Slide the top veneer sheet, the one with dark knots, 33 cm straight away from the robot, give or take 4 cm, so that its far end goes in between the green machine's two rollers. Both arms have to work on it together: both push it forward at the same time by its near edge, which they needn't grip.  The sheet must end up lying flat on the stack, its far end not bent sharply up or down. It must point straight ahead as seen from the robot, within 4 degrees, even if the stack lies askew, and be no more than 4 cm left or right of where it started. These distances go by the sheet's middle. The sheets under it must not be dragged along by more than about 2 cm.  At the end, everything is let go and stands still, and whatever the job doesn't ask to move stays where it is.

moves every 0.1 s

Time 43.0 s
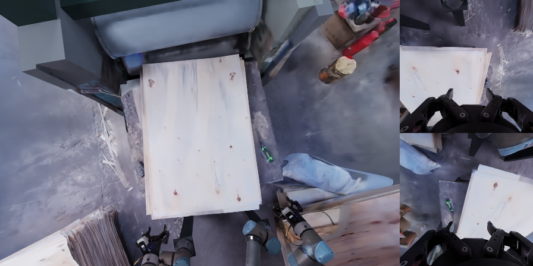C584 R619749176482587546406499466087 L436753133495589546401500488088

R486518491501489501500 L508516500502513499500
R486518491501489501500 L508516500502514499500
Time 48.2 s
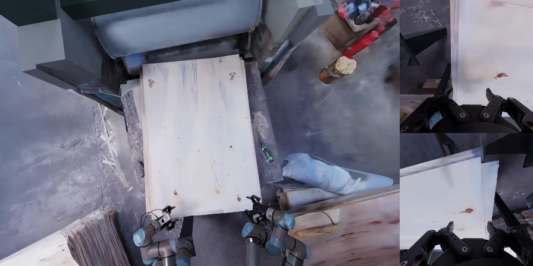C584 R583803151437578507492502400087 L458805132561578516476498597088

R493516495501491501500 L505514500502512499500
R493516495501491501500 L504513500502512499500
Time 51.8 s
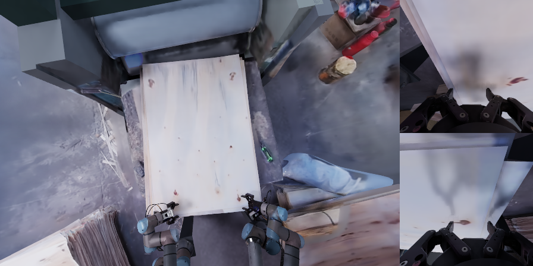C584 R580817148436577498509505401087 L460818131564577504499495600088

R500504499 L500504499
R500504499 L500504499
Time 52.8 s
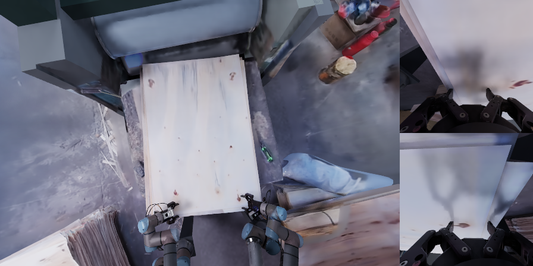C584 R580820148436577498509505401087 L460821131564577504499495600088

R500503500 L500503500
R500502500 L500503500
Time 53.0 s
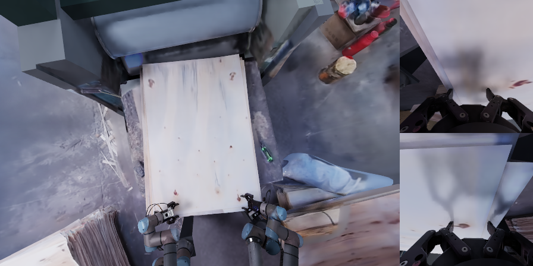C584 R580820148436577498509505401087 L461821131564577504499495600088

R500500500 L500500500
R500500500
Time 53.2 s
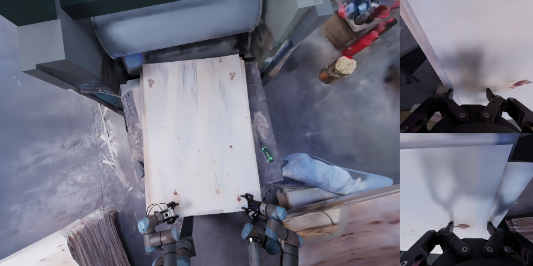C584 R580820148436577498509505401087 L461821131564577504499495600088

L500495499
L499494499
L499493498
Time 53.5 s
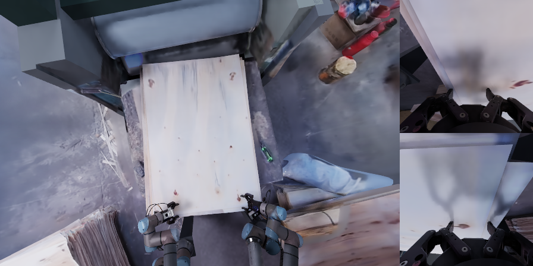C584 R580820148436577498509505401087 L461820130564577504499496600088

L499493500
L499495500
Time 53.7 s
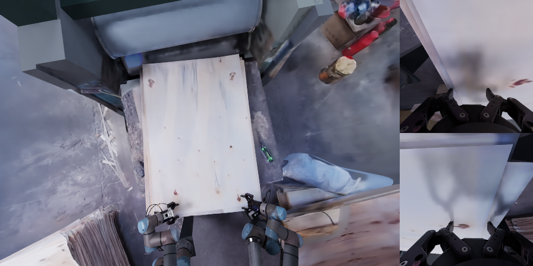C584 R580820148436577498509505401087 L461820130564577504499496600088

L499497501
L499498501
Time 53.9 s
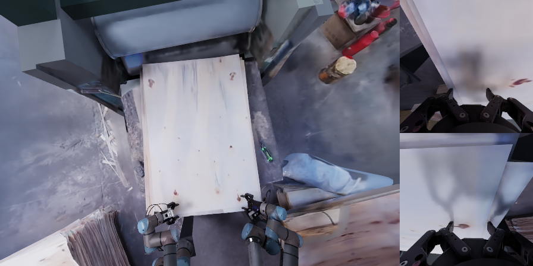C584 R580820148436577498509505401087 L460819130564577504499496600088

L499498501
L499498501
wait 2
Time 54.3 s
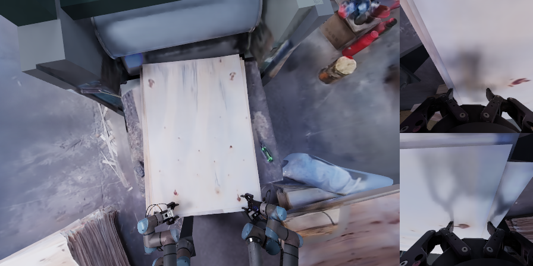C584 R580820148436577498509505401087 L460819130564577504499496600088

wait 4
R500501500 L500501500
L500502500
hold
L500502500
R500501500 L500502500
L501502500
L501502500
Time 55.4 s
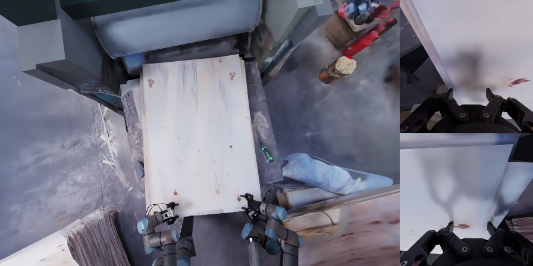C584 R580820148436577498509505401087 L460819131564577504499495600088

hold
hold
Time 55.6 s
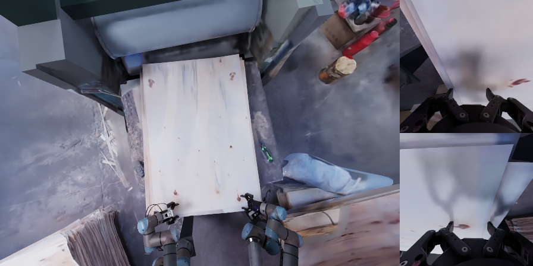C584 R580820148436577498509505401088 L460819131564577504499495600088

hold
hold
hold
L500500500
L500501500
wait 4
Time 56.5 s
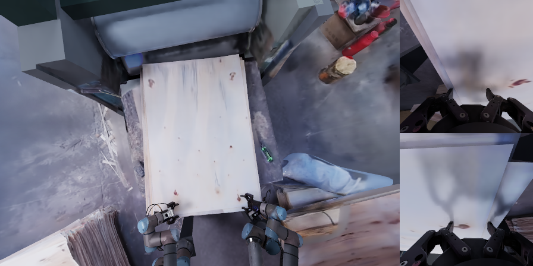C584 R580820148436577498509505401088 L460820131564577504499495600088

hold
L499501500
L499502500
L499502500
hold
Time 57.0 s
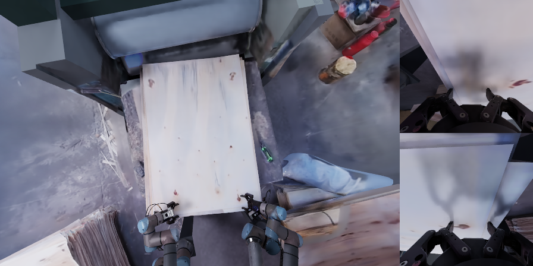C584 R580820148436577498509505401088 L460820131564577504499495600088

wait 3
L500501500
L500502500
hold
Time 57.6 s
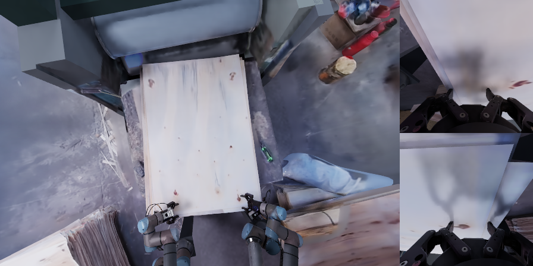C584 R580820148436577498509505401088 L460821131564577504499495600088

hold
hold
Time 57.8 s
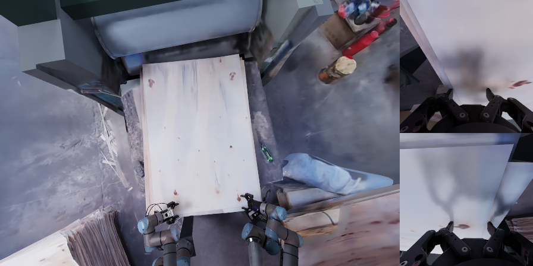C584 R580820148436577498509505401088 L460821131564577504499495600088

hold
R500500501 L500499500
L500497500
R500500503 L499497502
R500500505 L499497504
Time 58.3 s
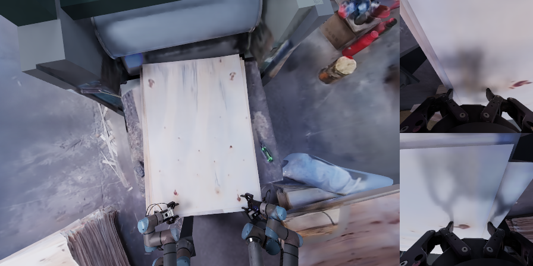C584 R580821148436577498509505401088 L460821131564577504499496600088

R501499508 L499497507
R501499511500499500500 L501498510501499500500
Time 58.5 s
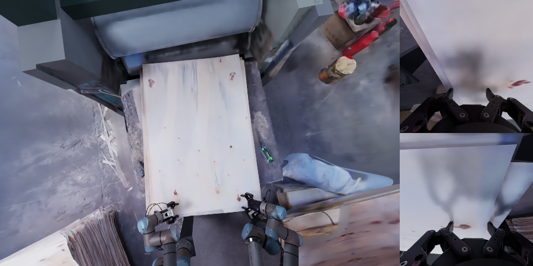C584 R580821149436577498509505401088 L460820131564577504499495600088

R502499513 L502499511
R502499515 L503500513
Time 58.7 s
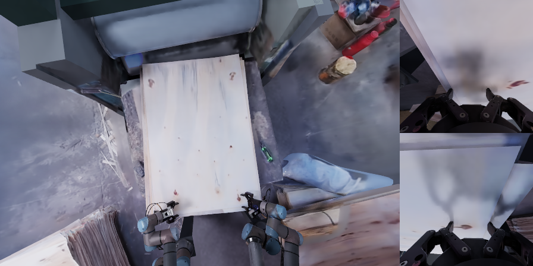C584 R580820150436577497510505401088 L460820133564577505499495600088

R502499516 L504500514
R501499517 L505501514
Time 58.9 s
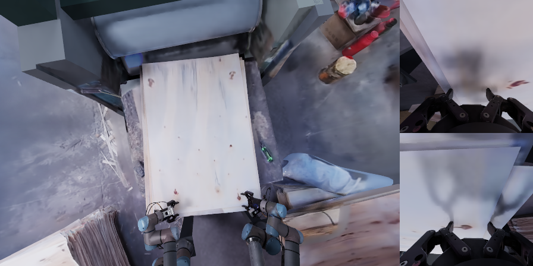C584 R580820152436577497510505401088 L460820134564577505498495600088

R501500517500499500500 L504500514
R500501517 L504500514
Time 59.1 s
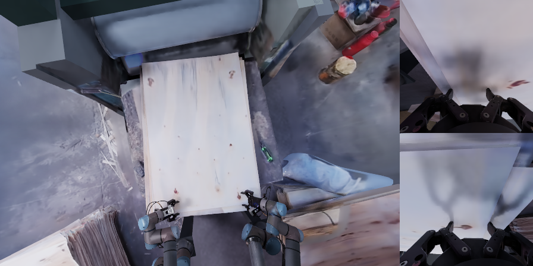C584 R580821154436577497510505401088 L461820136564577505498495600088

R501501517 L503500514500499500500
R501500517 L503499514
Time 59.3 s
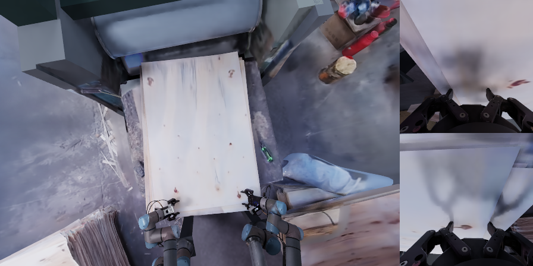C584 R580821156436577497510504401088 L461821137564576505498495600088

R502500517 L503499514
R502500520500499500500 L502499515
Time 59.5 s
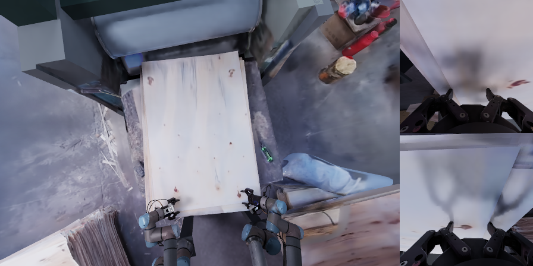C584 R580821157436577497511504401088 L462821139564576506497495600088

R502500520 L502499515
R502500519 L502500514
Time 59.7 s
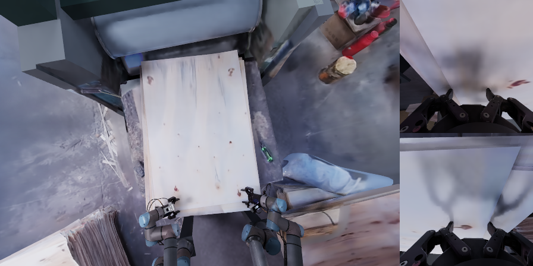C584 R581821159436577496511504401088 L462821140564576506497495600088

R502500519500498500500 L503499514
R502500522 L503499514500499500500
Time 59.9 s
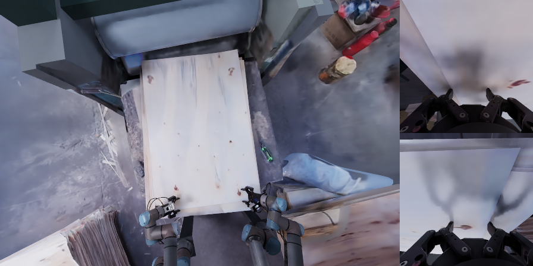C584 R581821161436576496511504401088 L462821142564576506497495600088

R501500522 L502499515
R501500520 L503500515
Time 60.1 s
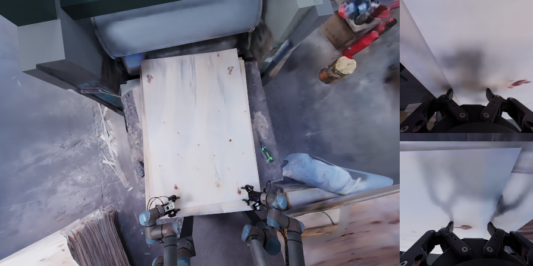C584 R581821164436576495512504401088 L462821144564576506497495600088

R501500519 L503500515
R501500518 L503500515
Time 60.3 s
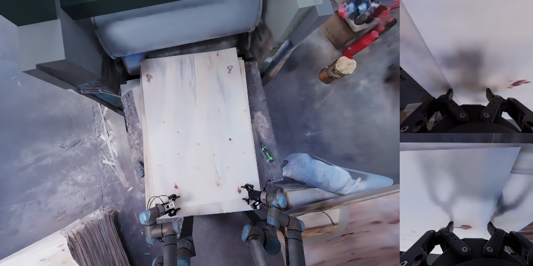C584 R581821165436576495512504401088 L462821145564576506496495600088

R501500519 L503501515
R501500523 L503501514500499500500
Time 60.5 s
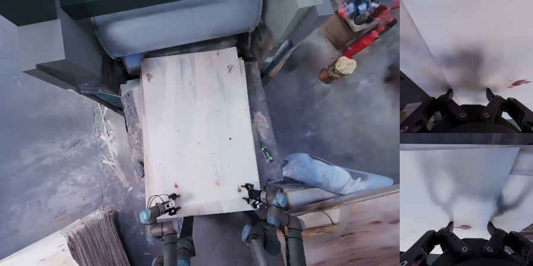C584 R581821167436576495512504401088 L463821147564576506496495600088

R501500522501499500500 L502500514
R501500520 L502501514
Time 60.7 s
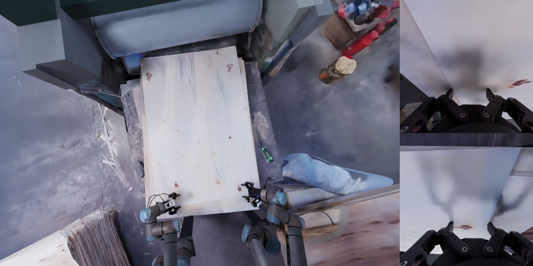C584 R581821170436576495513504401088 L463821148564576506496495600088

R501500519 L502500515
R501500518 L502500518
